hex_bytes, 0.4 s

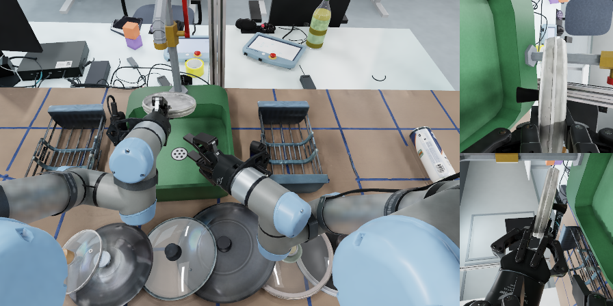R -80 567 462, -70 17 69, 9 98 -15, 50. L -161 595 604, 3 45 89, 1 -90 45, 23. Camera 869, 2 79 62, 100 -3 0

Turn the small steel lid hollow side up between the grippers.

8008008008008008006DE7F982F6E3BB59776A5FF8
